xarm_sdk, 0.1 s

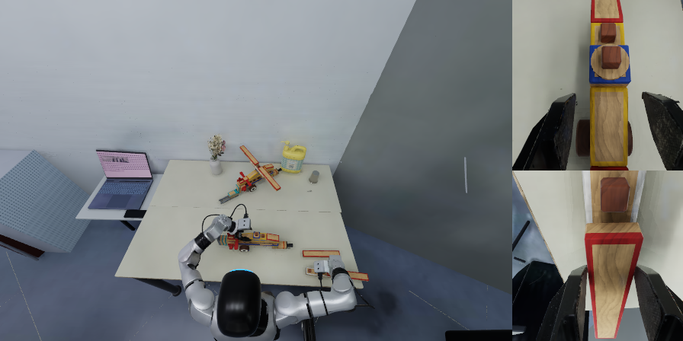R 178 -409 35, -2 -26 -96, 100 -9 0, 31. L 311 2 152, -2 -71 -70, -100 2 1, 51. Camera -57 -44 1066, 65 2 -76, 3 -100 -1
right.set_servo_cartesian([177.5, -409.1, 35.4, 179.7, 15.4, 84.5])
right.set_gripper_position(320)
left.set_servo_cartesian([311.2, 2.1, 152.1, 179.4, -45.3, -90.5])
left.set_gripper_position(522)

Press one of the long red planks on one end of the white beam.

right.set_servo_cartesian([172.8, -403.9, 26.1, 181.4, 14.4, 85.6])
right.set_gripper_position(0)
left.set_servo_cartesian([311.2, 2.0, 151.9, 179.4, -45.3, -90.4])
left.set_gripper_position(528)
